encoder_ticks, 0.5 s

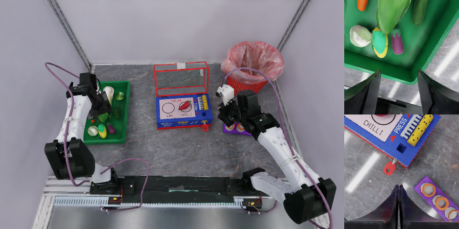R joints 19 60 52 -33 -15 -13, 265 -174 190, 59 48 -64, 63 -78 0, 0. L joints 9 83 73 -59 -5 -14, 288 353 157, 33 13 -94, 40 -92 1, 54. Camera -159 7 949, 49 3 -87, 1 -100 -3
2267,2732,2640,1671,1880,1901,0,2154,2993,2879,1372,1989,1883,54

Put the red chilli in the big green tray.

2267,2732,2640,1671,1880,1901,0,1971,3008,2908,1374,1976,1849,54
